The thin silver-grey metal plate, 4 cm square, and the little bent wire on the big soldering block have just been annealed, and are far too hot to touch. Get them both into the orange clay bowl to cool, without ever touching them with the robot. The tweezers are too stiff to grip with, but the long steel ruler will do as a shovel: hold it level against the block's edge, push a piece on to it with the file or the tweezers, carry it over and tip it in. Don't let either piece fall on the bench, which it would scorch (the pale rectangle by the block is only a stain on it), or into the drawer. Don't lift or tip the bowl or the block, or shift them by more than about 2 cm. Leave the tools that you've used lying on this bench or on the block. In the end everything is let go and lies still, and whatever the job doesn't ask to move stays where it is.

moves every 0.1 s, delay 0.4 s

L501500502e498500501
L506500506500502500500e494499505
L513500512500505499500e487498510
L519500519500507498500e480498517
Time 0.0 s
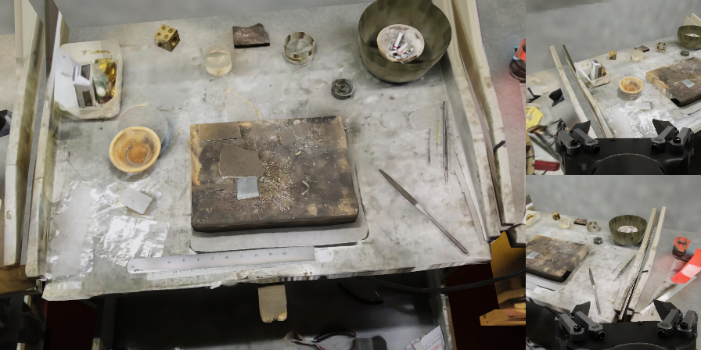C565 R607651288465559573590501543090e611620148 L390649287531558575593500463090e394618144

L524501524500508498500e475496522
L531502527500510498500e471494528
L538502529499512498500e468493534
L543503530498513499500e466491541
L549505530498515499500e465488548
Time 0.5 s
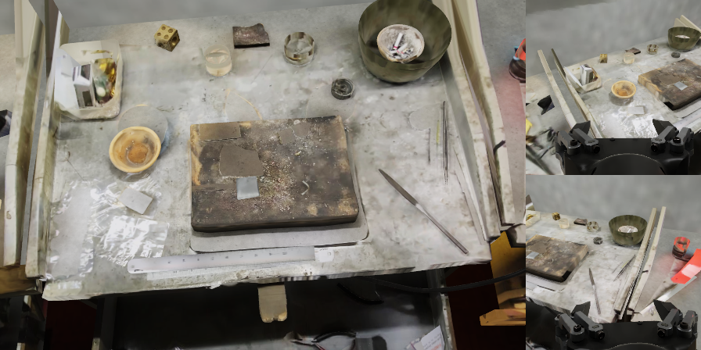C565 R607651288465559573590501543090e611620148 L399649295540557571588498453090e385616153

L554507528497516499500e466485554
L557509526496516500500e469482560
L560512522495516501500e473478565
L562515517494517503500e478475570
L563518512493517504500e485472573
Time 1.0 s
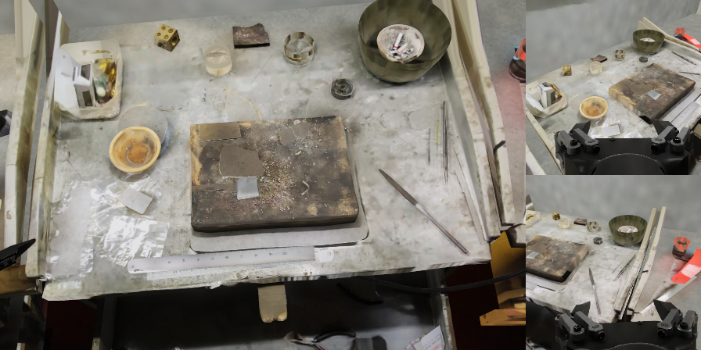C565 R607651288465559573590501543090e611620148 L421650308556558559575494434090e372611174

L561521507493516505500e492469575
L558526501493516507500e500467575
L554528497493516509500e509464576
L547531493493515511500e517461575
L541533491493514512500e525461572
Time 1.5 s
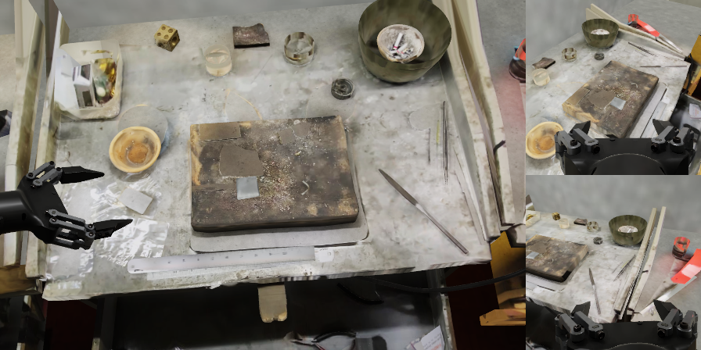C565 R607651288465559573590501543090e611620148 L457659316567568531551489414090e364595213

L534535488493513514500e533461568
L526535488495512515500e540462562
L518535488496511516500e545464555
L511534489497510517500e550466549
L504532491498509517500e553468543
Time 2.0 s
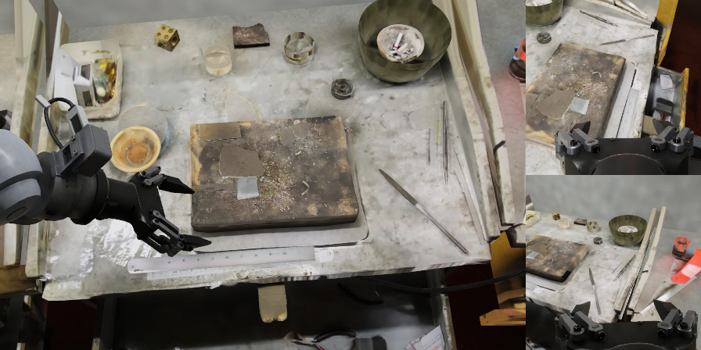C565 R607651288465559573590501543090e611620148 L480676310555583506530487405090e376577248

L498530493499508517500e555470536
L494527497501507516500e555474530
L492522499501507515500e553478524
L489519501502506514500e551481518
L488515504503505513500e547484514
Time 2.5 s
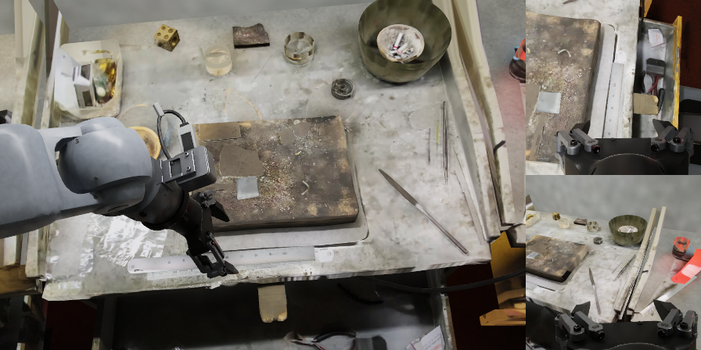C565 R607651288465559573590501543090e611620148 L484691305531595496518490402090e399562269

L488512504502505512500e542488510
L489509505502504510500e535491507
L490507506502503508500e528493504
L492504505502502506500e520495502
L495502504502501503500e512496501
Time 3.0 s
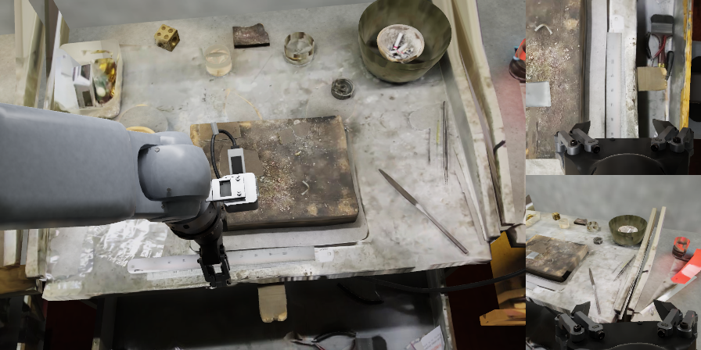C565 R607651288465559573590501543090e611620148 L479700306506600498508497400090e425552279

L498501502e505498500
L499500500
hold
hold
hold
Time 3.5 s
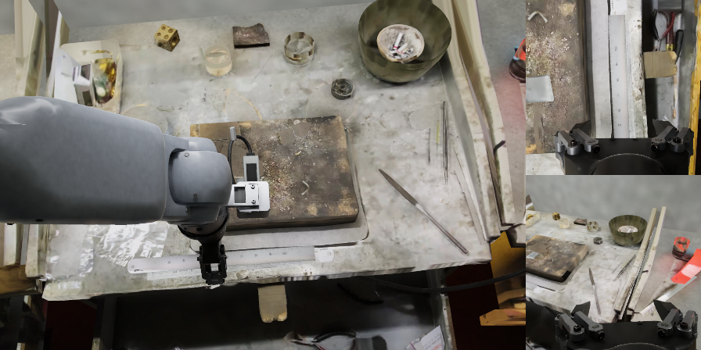C565 R607651288465559573590501543090e612620149 L476702308499600501505501400090e434550280

R498500502e502500502
R491501509500498501500e508499508
R481503519501495503500e518497518
R472505527501492504500e525496527
R465508532500491505500e530494536
R457510536499490505500e534491544
R451515536497490505500e534487552
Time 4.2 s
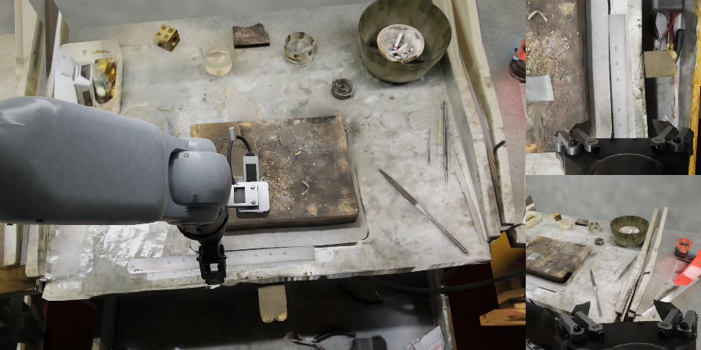C565 R602652294460557572588503547090e617619155 L476702308499600501506501400090e434550280

R447519535496490504500e533483559
R446524531495490503500e529479565
R447530526493490501500e524475569
R452536522491492498500e518470573
R458540517490494495500e511466573
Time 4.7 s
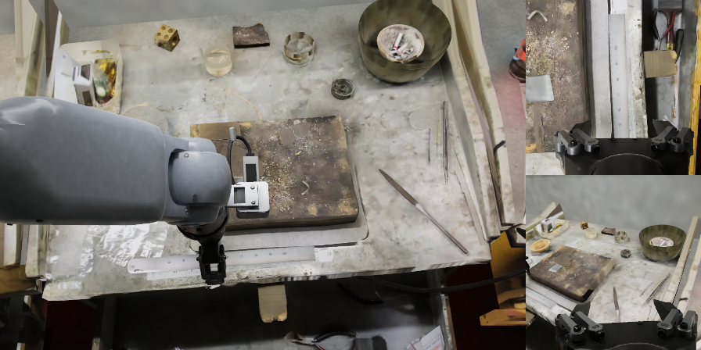C565 R578658313443555562578512561090e632611180 L476702308499600501506501400090e434550280

R467544512490495492500e503464572
R478547508491497490500e495463568
R490547507491499488500e489461564
R504544506492500486500e483461558
R512538507495501485500e479464551
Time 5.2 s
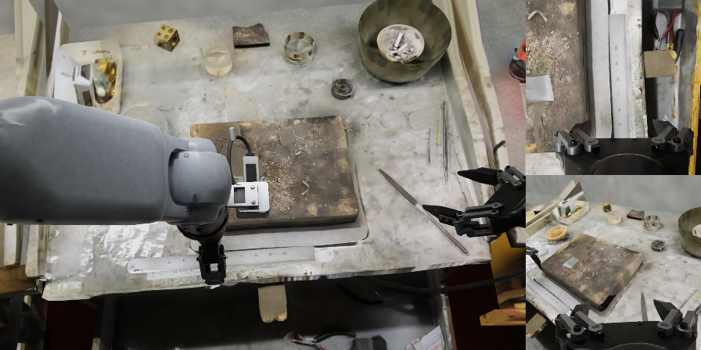C565 R557675323440565547572517567090e640598211 L476702308499600501506501400090e434550280

R519533506496501485500e478467543
R521526506497501486500e478472536
R522519507498502488500e480477528
R518512505499502491500e484483519
R513506504500501494500e491490511
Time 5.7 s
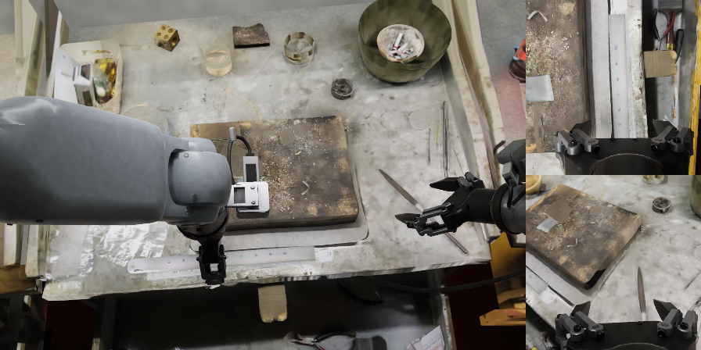C565 R559697327460584537576507565090e633579241 L476702308499600501506501400090e434550280

R506502502e496496504
R502500501
hold
hold
hold
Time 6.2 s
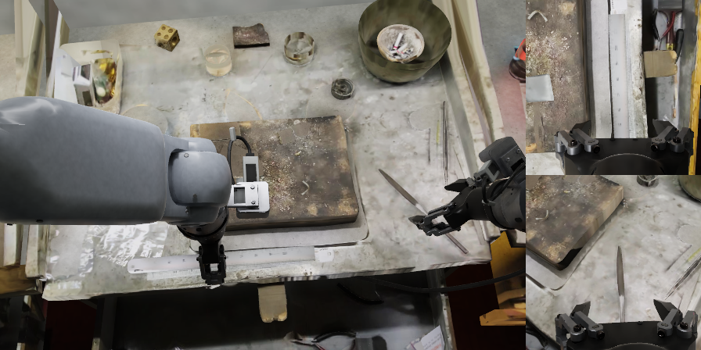C565 R565701328470588536577500564090e627572250 L476702308499600501506501400090e434550280

R500504502500500500460 L499504500500500500460
R500507502500500500460 L499507500500500500460
R500508501500500500460 L499509499499500500461
R500506501500500500466 L499508501500499500480
R500505502500500500478 L499506501500499500491
R500505502500500500489 L500506500
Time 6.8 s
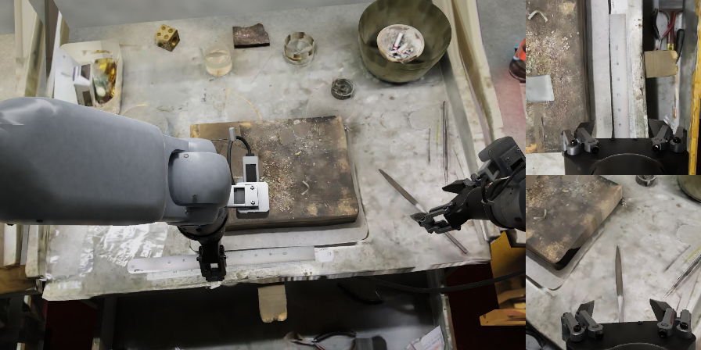C565 R566703329470588536577499564054e626572251 L476703307499600500505501400055e434551281

R500505501 L500506500
R500505501 L499506500
R500505501 L499505501
R500505501 L499505501
R500504501 L500506501
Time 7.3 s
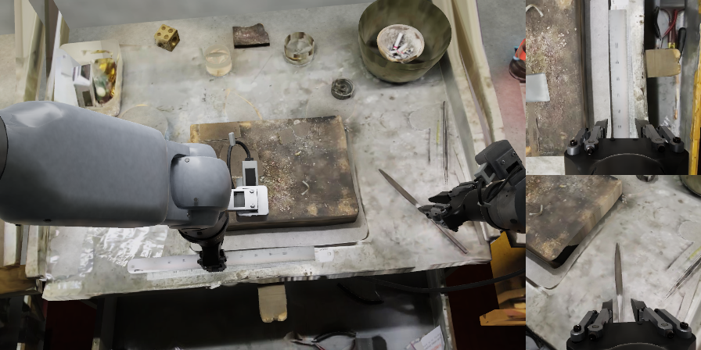C565 R566705329470588536577500564027e626573253 L476706308499600500506500400040e434553282

R500504501 L500506500
R500504501 L500505501
R500505501 L499505501
R500505501 L499506501
R500505501 L500506500
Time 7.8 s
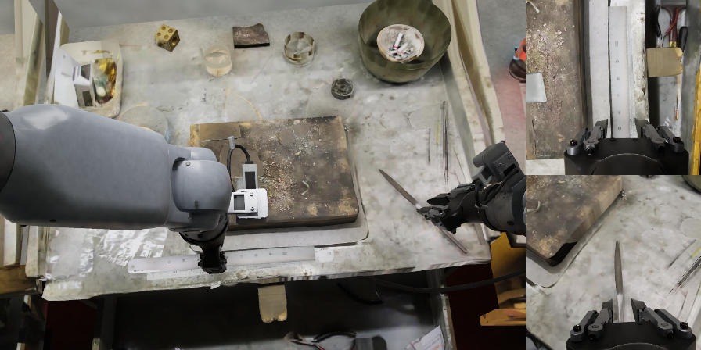C565 R566708329470588536577500564027e625574254 L476709307499600500506500400040e435555283

R501504500 L500504500
R502503498 L500504500
R502503497 L500504500
R502503497 L500504500
R502503497 L500504500
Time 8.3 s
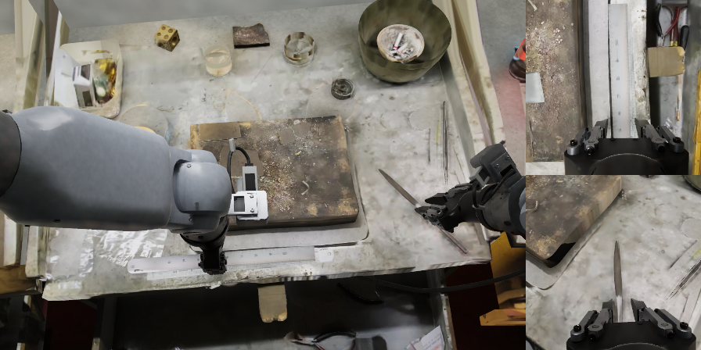C565 R565709330470588537577499564026e625575255 L476710308499600500506500400040e435556284

R502503497 L500504500
R502503497 L500504500
R501503498 L500504500
R501503498 L500504500
R502503497 L500504500
R502503497 L500504500
R501503497 L500504500
R501503497 L500504500
R502503497 L500504500
R502502497 L500502500
R501501497 L500501500
R502501497
R502501497
R501501498
R501501498
R501501498
R501501498
R501501498
R500501498
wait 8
R500500499500499500474 L500501500500500500460
R500500499500499500474 L500500500500500500460
R499499499500499500484 L500500501500500500472
R498499500500500500492 L500501501500500500475
R498499501500500500492 L500500501500500500475
R498499501500500501492 L500500500500500500475
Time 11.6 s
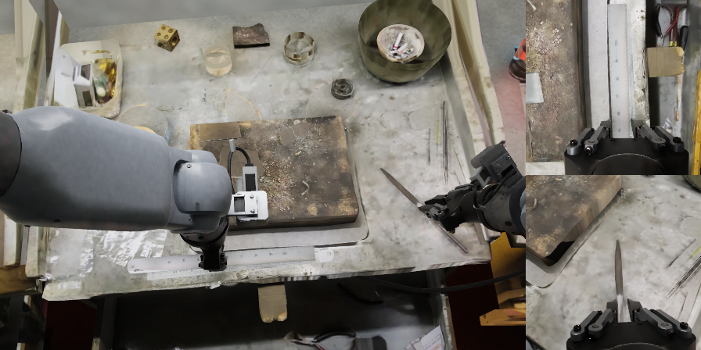C565 R566709330471588537577499564009e625575255 L476710307499600500506500400026e435556284

R498499501
R499499501
hold
hold
hold
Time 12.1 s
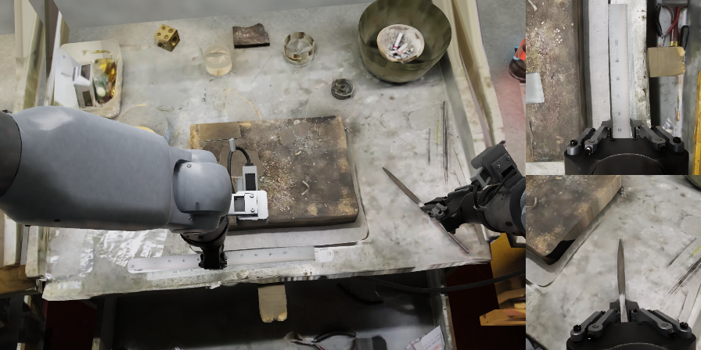C565 R566709330471588536577499564009e625575255 L476710308499600500506500400026e435556284

hold
R499493501 L500495501
R500487501 L501490501
R499486503 L501489502
R499486503 L504492505
R498484502 L506494508
R498484503 L507494511
R494486504501496500492 L507495511500499500490
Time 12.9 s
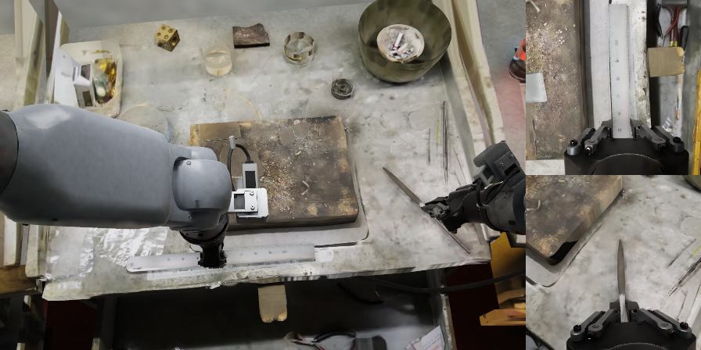C565 R566706329470588536577500564009e625573253 L476707308499600500506500400026e435554283

R490488505501493500492 L507495512
R491490507501493499492 L507496511
R490493509501492499492 L506497508
R488496509501491500492 L504498507500499500490
R487497510501490500492 L504498507
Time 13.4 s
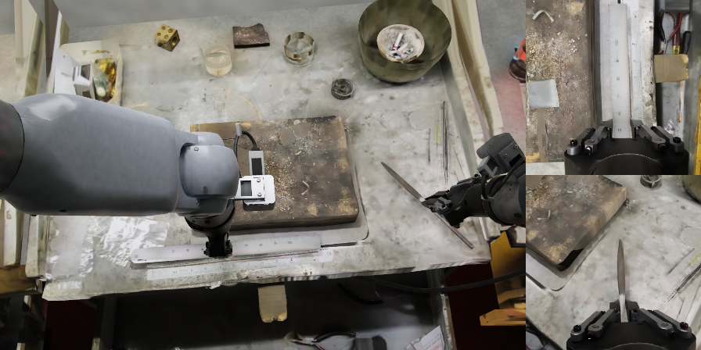C565 R563701329468588534573501568009e625571252 L479705312499600500507500400026e437554283

R493498507501494499492 L503498505
R492497508501494499492 L502499503
R488498508501492500492 L500499503
R486497510501491500492 L500499504
R492498507501494500492 L500499503
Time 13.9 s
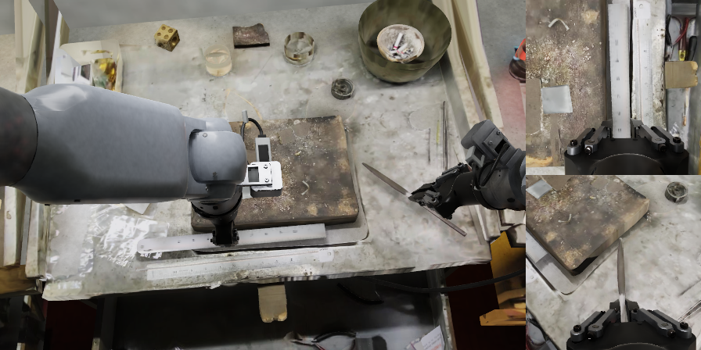C565 R558699332464589528562500579009e620569258 L481705316499600500508500400026e438554284

R492498508501494500492 Le496502500
R489498508501492500492 Le495502500
R486497510501491499492
R491498507501494499492
R491498508501494500492
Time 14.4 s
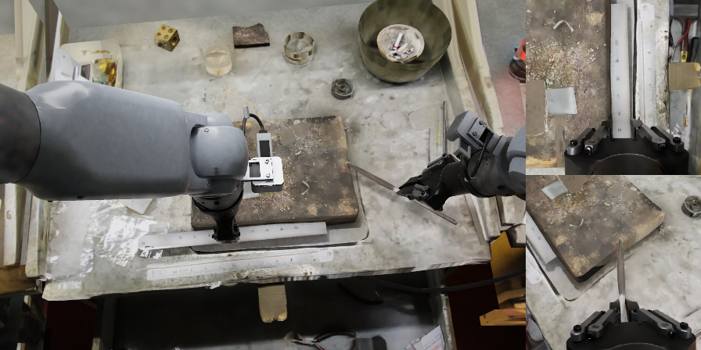C565 R553700333460589523552501585009e616568263 L481705317498600500508500400026e438555284

R489498507501492500492
R486497510501490500492
R490497508501494500492
R492498509501495500492
R488499507501492500492
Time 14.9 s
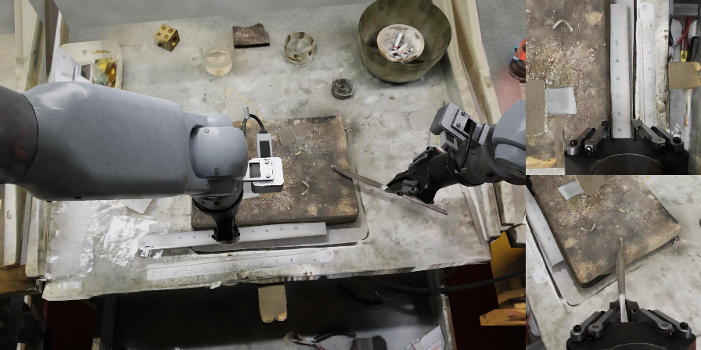C565 R547700335458589518539500592009e611568269 L481705317499600500508500400026e438555284

R485498509501490500492
R491497507501494500492
R493497508501495500492
R490498507501493500492
R488498509501492500492
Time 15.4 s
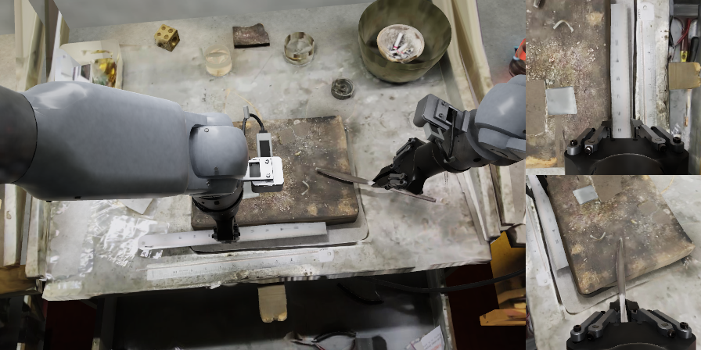C565 R541700338456589511525501597009e605569275 L481704317499600500508500400026e438555284

R489498508501493500492
R494498507502497500492
R494497505501497500492
R493498505501495500492
R491498507501495500492
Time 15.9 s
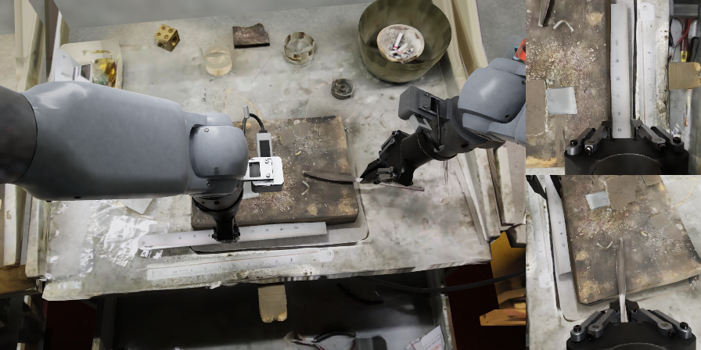C565 R537700340455589506514501599009e601570278 L481704317499600500508500400026e437555284

R492498506501495500492
R493497506501496500492
R494497506501497500492
R494498505501496500492
R496498504
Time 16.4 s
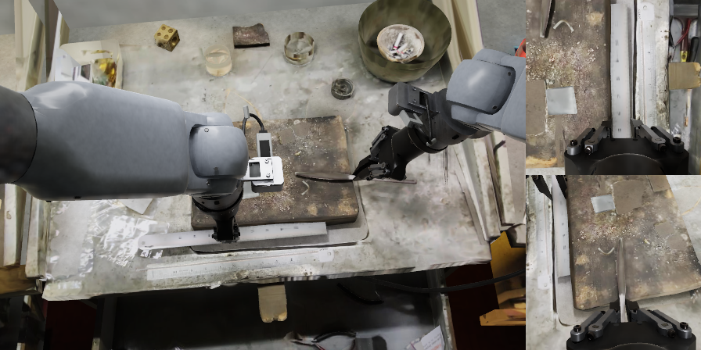C565 R534700341455589502506501600009e597571281 L481704317499600500508500400026e437555284

R496497505501498500492
R495497505501497500492
R493498505501497500492
R494498505501497500492
R494497504501496500492
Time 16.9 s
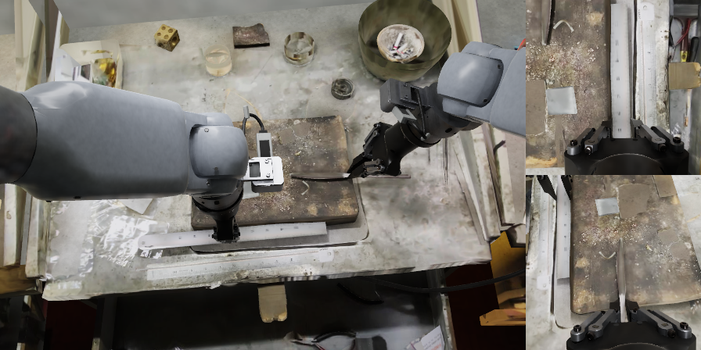C565 R532700342455589500501501600009e594572283 L481704317499600500508500400026e437555284

R494497505501497500492
R494498505501497500492
R494498504500496500492
R495497504
R497497505
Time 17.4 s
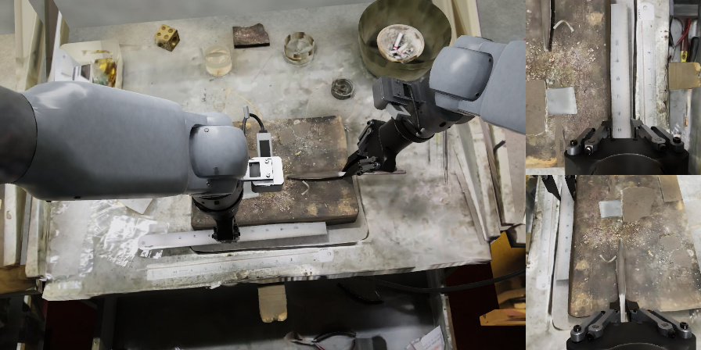C565 R530700343455589497495500600009e592573285 L481704317499600500508500400026e437555284

R498498504
R498498503
R498497502
R499498502
R499498502
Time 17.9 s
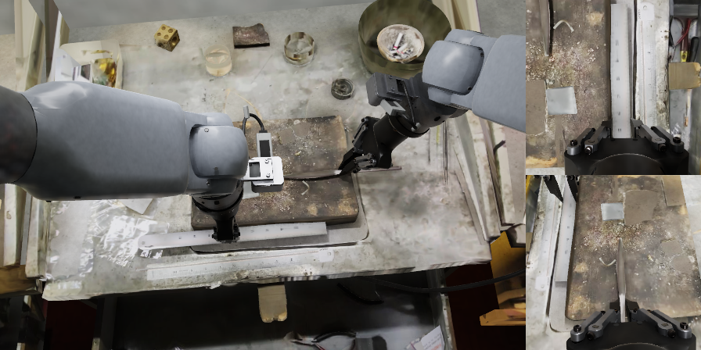C565 R529700343456589496492501600009e590573286 L481704317499600500508500400026e437555284

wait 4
R499505502
R499511505
R499510503
R501504495
R501501488
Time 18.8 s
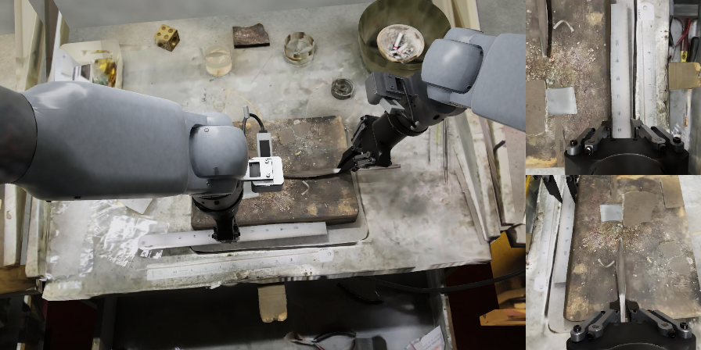C565 R528700345455589496492500600009e590574286 L481704317499600500508500400026e437555284

R502502483
R503502483
R503502483
R502501483
R502501487
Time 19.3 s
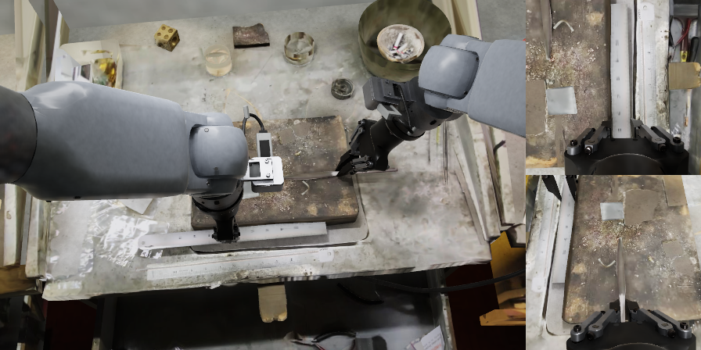C565 R528702342455589497492500600009e590574286 L481704317499600500508500400026e437555284

R502502487500500499492
R503502486
R503502482
R503502487
R502502486
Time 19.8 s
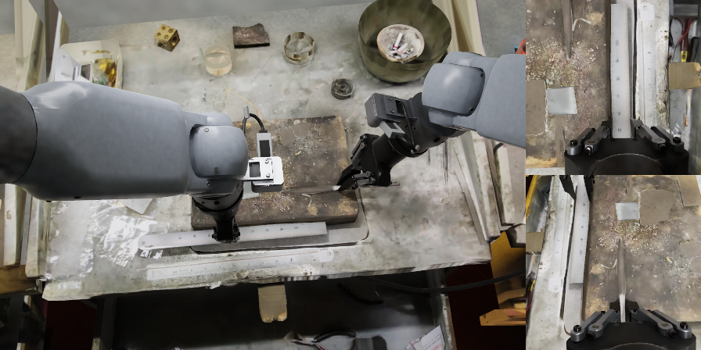C565 R528702336456590497492499600009e593571284 L481704317499600500508500400026e437555284

R502502485
R503502483499500499492
R503501486
R502501487
R502502489
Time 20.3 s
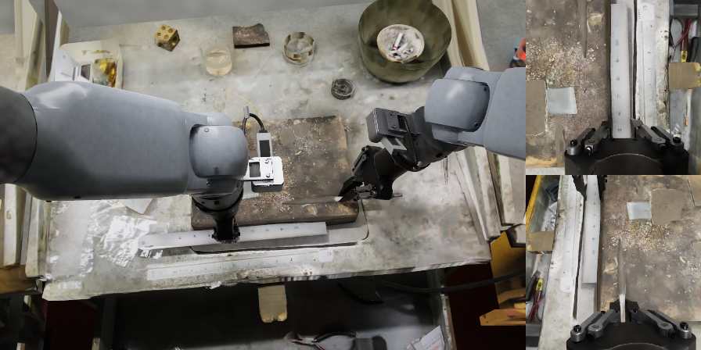C565 R528702329456590497492499600009e595569281 L481704317499600500508500400026e437555284

R502502489
R502502490
R502502490500500499492
R502501492
R502500494
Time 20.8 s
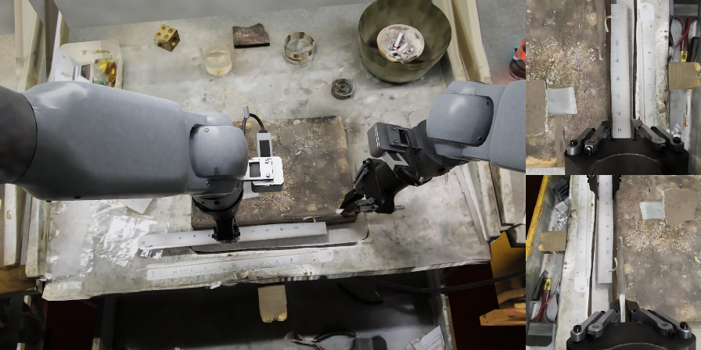C565 R529702324456590497492500600009e597567280 L481704317499600500508500400026e437555284

R502500498
R502498501
R502496502
R501497504
R501499505
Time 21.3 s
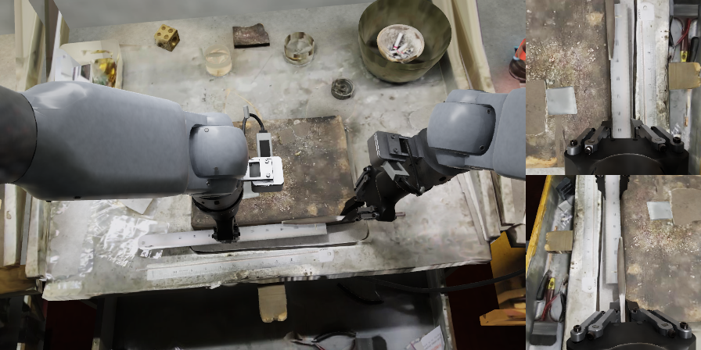C565 R529702322457590497492499600009e598566279 L481704317499600500508500400026e437555284

R500500504
R500501503
R499501503
R499501504
R499501504
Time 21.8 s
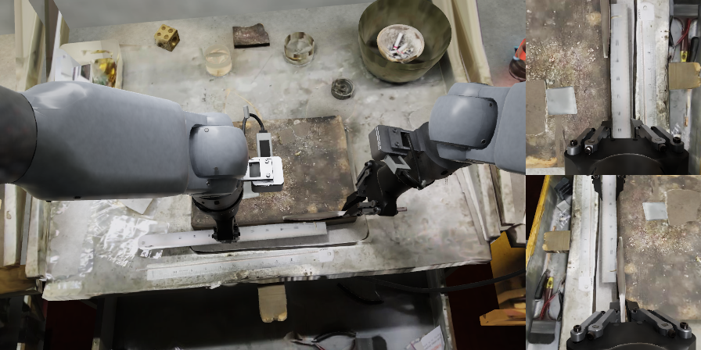C565 R529700324457590497492499600009e597566279 L481704317499600500508500400026e437555284

R500501504
R500501503
hold
hold
hold
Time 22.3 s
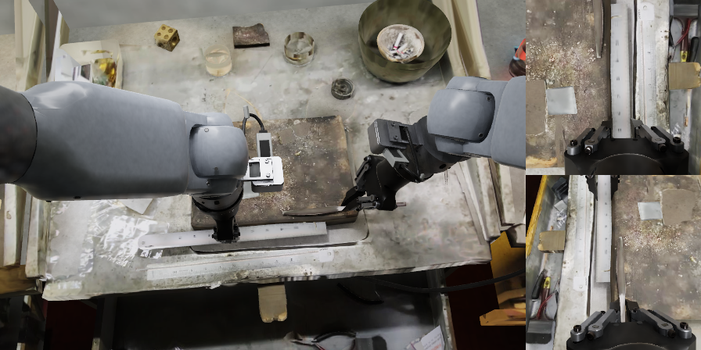C565 R529701327457590497492499600009e596566280 L481704317499600500508500400026e437555284

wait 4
L500500499
L500500497
L500496497
L500493497
L495492498
L490492497
L489494498
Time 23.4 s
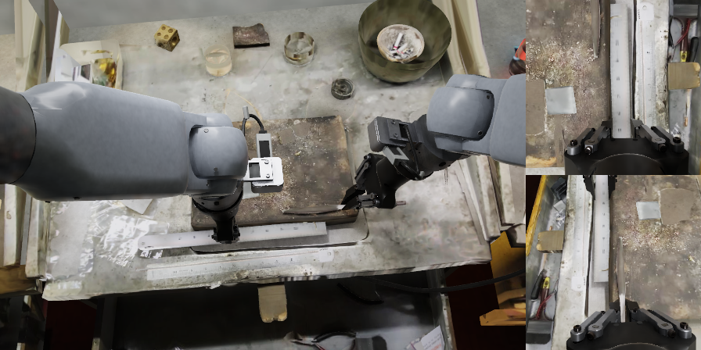C565 R529701327457590497492500600009e596567280 L481704316499600500508500400026e437555284

L489494498
L488494497
L487493497
L486494498500498500490
L486495499500497500490
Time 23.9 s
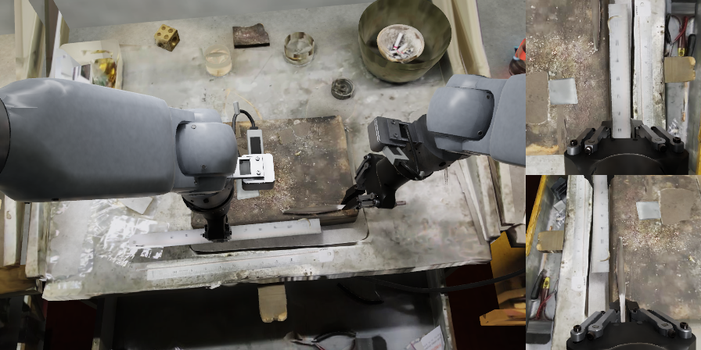C565 R529701327457590497492500600009e596567280 L476700316499600500508500400026e433551281

L487496499500497500490e498493494
L487498499500493500490e499494495
L484499501500489501490
L485500501500489501490
L486500502500489500490
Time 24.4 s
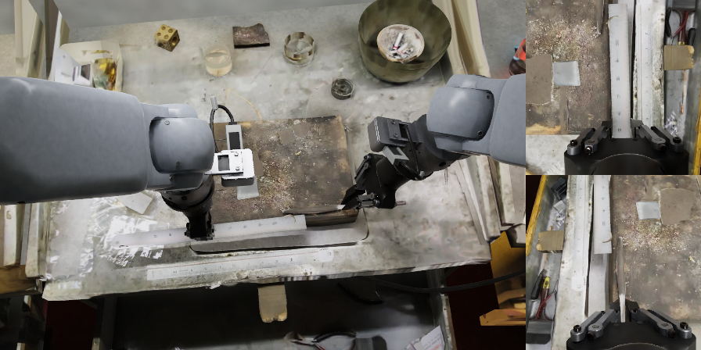C565 R529701327457590497492500600009e596567280 L470697316499600500513500401026e429549278

L486500503500488500490e502495497
L485501503500489500490e506494497
L484500504501490501490
L484500504501488501490
L486500503500489501490
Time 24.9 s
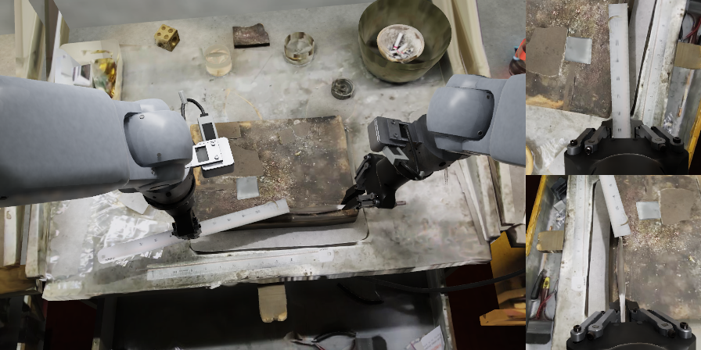C565 R529701327457590497492500600009e596567280 L463697316500600499534499406026e427547276

L486500502500489500490e506495498
L485500504500488500490e508494498
L483500504500489501490
L484500504500489501490
L484500503500488501490
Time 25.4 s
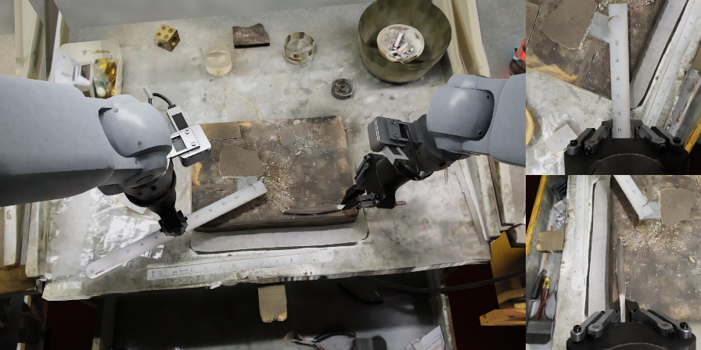C565 R529701327457590497492500600009e596567280 L458697317500600499551499414026e427546275

L485500504501489501490e505496499
L485500503501489501490e507495499
L483499504500489501490
L485500503500489501490
L485500504501488500490
